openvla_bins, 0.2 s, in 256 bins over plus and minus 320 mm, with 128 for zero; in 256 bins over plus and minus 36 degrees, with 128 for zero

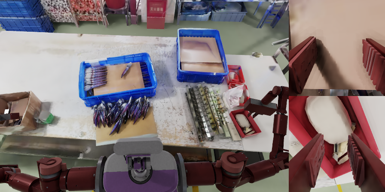R 746 137 1222, 3 57 82, 96 23 -19, 24. L -967 154 1310, -6 7 100, 99 -12 6, 42. Camera 1221, -2 -57 -82

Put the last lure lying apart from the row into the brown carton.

128 128 128 128 128 128 66 128 123 121 128 128 128 116
